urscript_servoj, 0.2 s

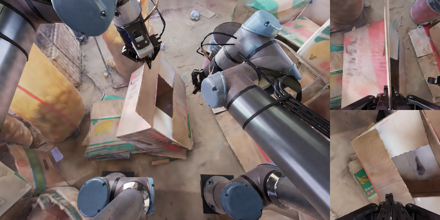R joints -66 -78 -115 -68 109 55, 408 -116 450, 0 36 -93, 48 82 31, 0. L joints -89 -82 -90 -97 79 184, 435 78 570, 0 -19 -98, -3 -98 19, 5. Camera 82 0 945, 42 3 -91, 3 -100 -1
servoj([-1.1455, -1.3557, -2.0144, -1.1910, 1.9066, 0.9614]) # right
rq_move(254) # right
servoj([-1.5486, -1.4298, -1.5770, -1.6967, 1.3769, 3.2072]) # left
rq_move(242) # left

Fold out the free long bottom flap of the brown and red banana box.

servoj([-1.0773, -1.3673, -2.0267, -1.1554, 1.8765, 1.0290]) # right
rq_move(255) # right
rq_move(255) # left
